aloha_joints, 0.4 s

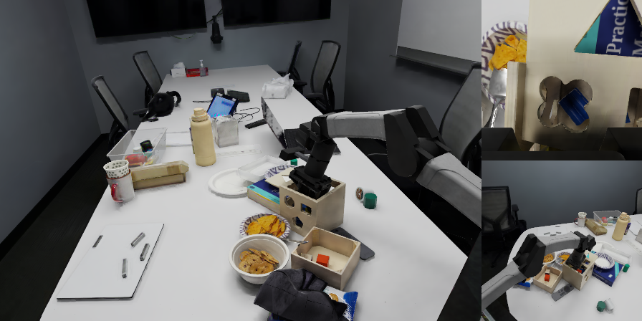R joints -17 161 146 -65 -18 -15, 512 -112 91, 25 24 -94, 4 -97 -24, 29. Camera 82 549 618, 67 -61 -42, -70 -71 -8
[-0.292, 2.805, 2.555, -1.140, -0.306, -0.269, 0.39]

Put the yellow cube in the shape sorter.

[-0.295, 2.812, 2.555, -1.148, -0.306, -0.265, 0.55]
